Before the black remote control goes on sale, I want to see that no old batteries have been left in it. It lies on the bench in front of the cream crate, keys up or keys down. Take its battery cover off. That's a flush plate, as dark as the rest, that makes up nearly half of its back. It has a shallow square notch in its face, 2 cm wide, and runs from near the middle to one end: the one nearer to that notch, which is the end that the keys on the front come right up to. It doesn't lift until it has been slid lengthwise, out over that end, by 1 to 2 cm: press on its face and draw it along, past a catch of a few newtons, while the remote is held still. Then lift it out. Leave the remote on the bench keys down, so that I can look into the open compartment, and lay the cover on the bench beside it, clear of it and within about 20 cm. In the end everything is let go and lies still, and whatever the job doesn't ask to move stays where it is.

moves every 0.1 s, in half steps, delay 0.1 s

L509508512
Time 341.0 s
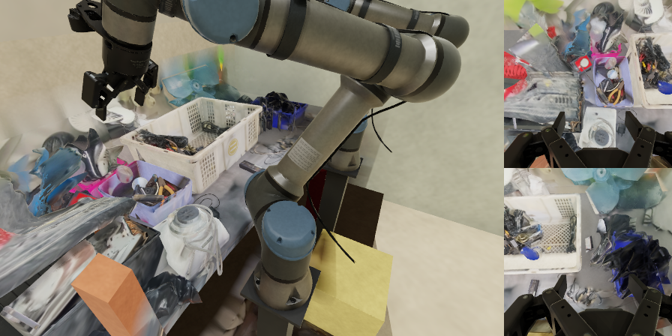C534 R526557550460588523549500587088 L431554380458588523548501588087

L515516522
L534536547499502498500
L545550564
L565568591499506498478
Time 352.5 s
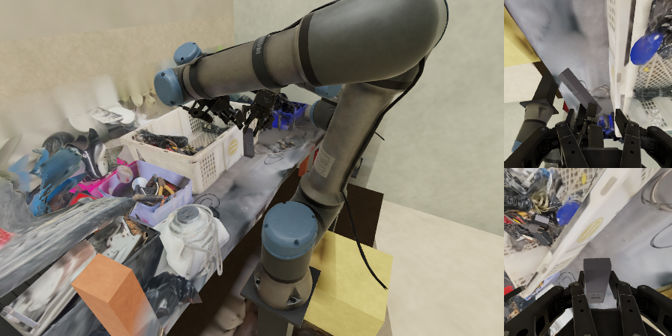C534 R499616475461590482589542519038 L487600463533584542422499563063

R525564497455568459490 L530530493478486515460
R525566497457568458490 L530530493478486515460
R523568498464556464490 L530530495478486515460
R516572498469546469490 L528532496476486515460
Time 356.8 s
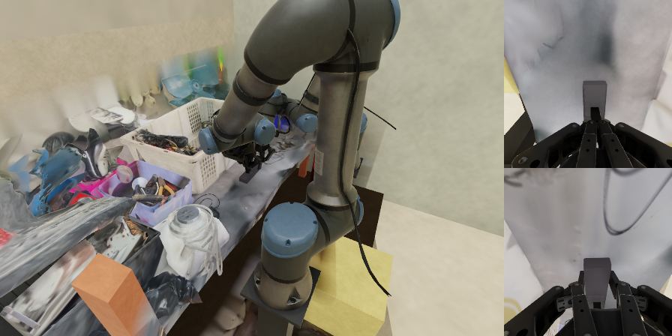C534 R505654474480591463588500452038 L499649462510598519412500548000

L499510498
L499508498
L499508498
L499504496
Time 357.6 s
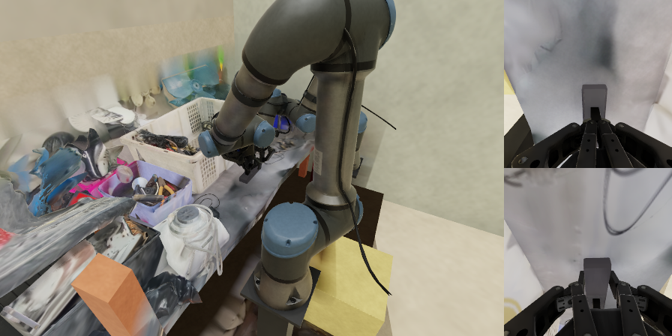C534 R505654474480591463588500452038 L498651462510598519412500548000

L491500480
L490502478
L491502482
L492502484
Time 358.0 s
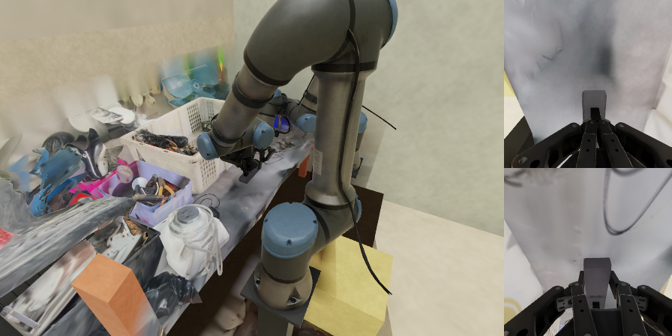C534 R505654474480591463588500452038 L497651459510598519412500548000

L494500485
L495500487
L499498492
L498494494
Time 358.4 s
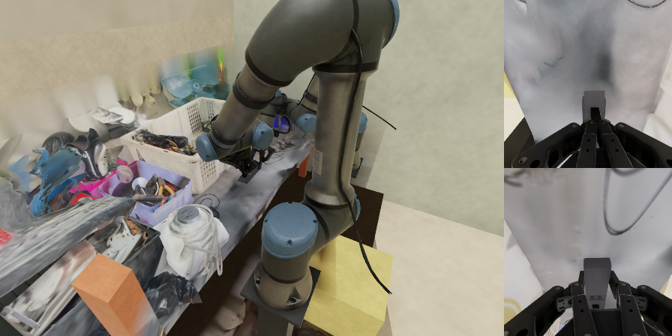C534 R505654474480591463588500452038 L496651457510598519412500548000

L497490492496502501540
L495486491494502502540
L491488486489500506540
L489490483486500509539
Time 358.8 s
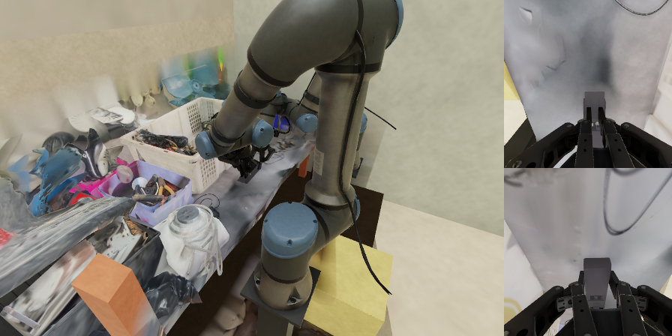C534 R505654474480591463588500452038 L495650455510598516412501548019

L487496477483500511527
L485498476483500511514
L485506478484500508500
L489512483486500507500
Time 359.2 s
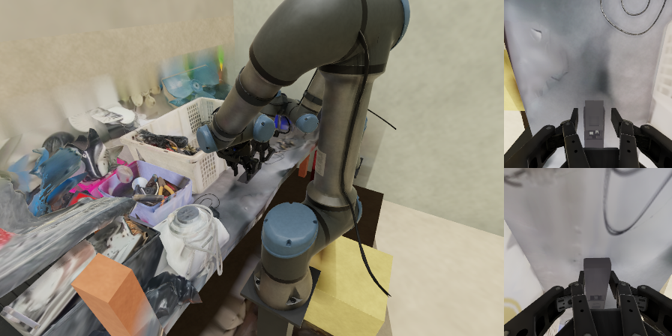C534 R505654474480591463588500452038 L493649451503600506412500548052

L494516489491500505500
L498518494495500504500
L497514499
L501514497
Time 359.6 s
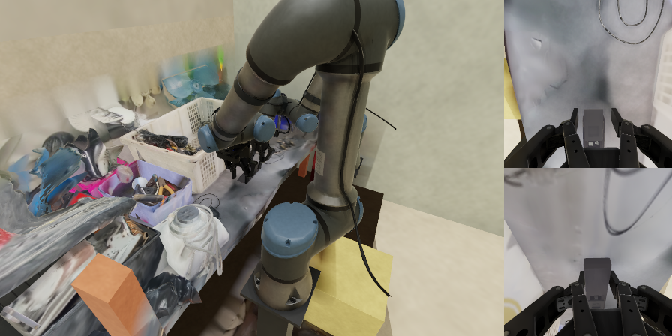C534 R505654474480591463588500452038 L492652449500600500412500548052

L501506497
L501504497
hold
hold
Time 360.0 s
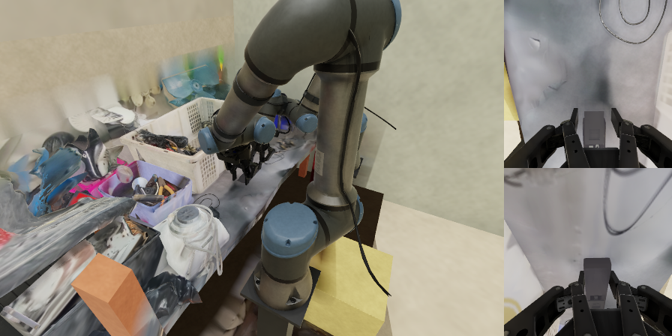C534 R505654474480591463588500452038 L492653449500600500412500548052

L499502498500500500460
L501502497500500500460
L502500499500500500460
L502500499500500500464
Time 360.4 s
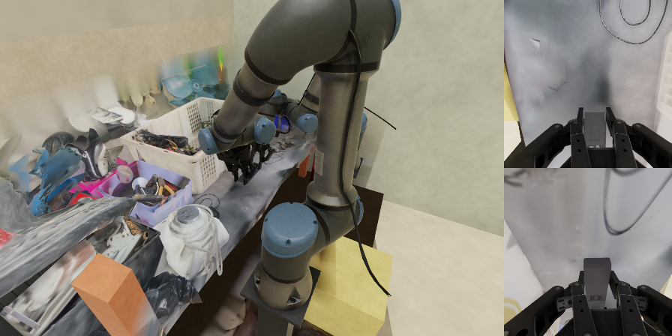C534 R505654474480591463588500452038 L492653449500600500412500548032

L502500499500500500471
L502500499500500500471
L500498500500500500471
hold
L500492500
L500486500
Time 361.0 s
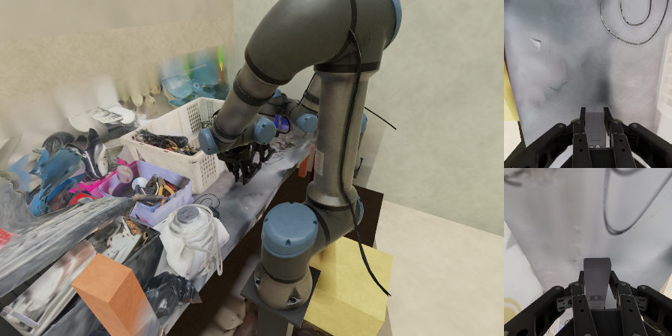C534 R505654474480590463588500452038 L492653449500600500412500548029

L502476499
L501470497
L512470493
L521474488
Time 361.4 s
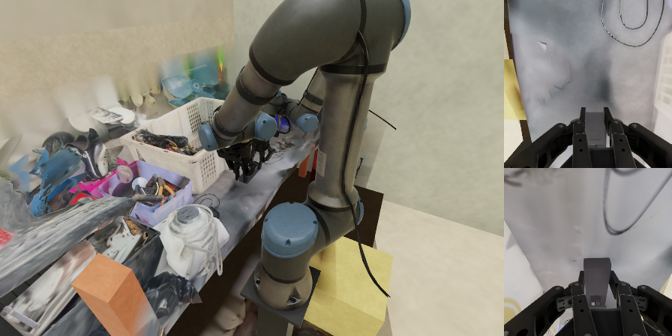C534 R505654474480590463588500452038 L492649448500600500412500548029

L543486478
L555494471
L561508469
L554516474
